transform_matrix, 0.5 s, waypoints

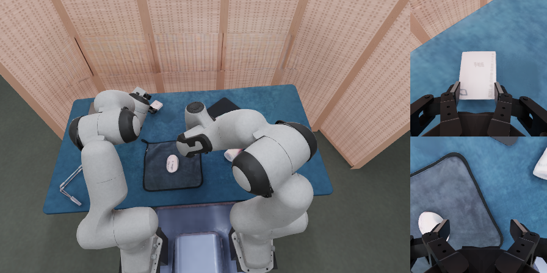R 393 -24 137, -1 0 -100, -43 -90 0, 85. L 729 234 61, 45 -35 -82, -64 -77 -3, 46. Camera -183 -26 1176, 53 -3 -85, -6 -100 0
right matrix: 0.905 -0.426 -0.005 0.393 -0.426 -0.905 0.001 -0.024 -0.005 0.001 -1.000 0.137; gripper: 0.085
left matrix: 0.623 -0.637 0.453 0.729 -0.536 -0.770 -0.346 0.234 0.570 -0.027 -0.821 0.061; gripper: 0.046

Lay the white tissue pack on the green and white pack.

right matrix: 0.904 -0.427 -0.003 0.393 -0.427 -0.904 0.001 -0.024 -0.003 0.001 -1.000 0.137
left matrix: 0.643 -0.643 0.416 0.713 -0.539 -0.766 -0.351 0.233 0.544 0.002 -0.839 0.066; gripper: 0.006
